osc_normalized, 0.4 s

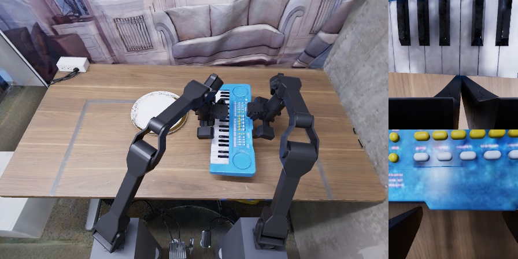R 396 -262 92, 0 27 -96, 99 -11 -3, 86. L 416 -80 90, 16 -28 -95, -98 8 -19, 0. Camera -114 10 822, 56 -3 -83, -1 -100 3

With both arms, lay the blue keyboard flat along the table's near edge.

[-0.107, 0.084, 0.006, 0.023, 0.003, -0.143, -1.00, -0.016, 0.073, 0.006, -0.027, 0.037, -0.144, 1.00]
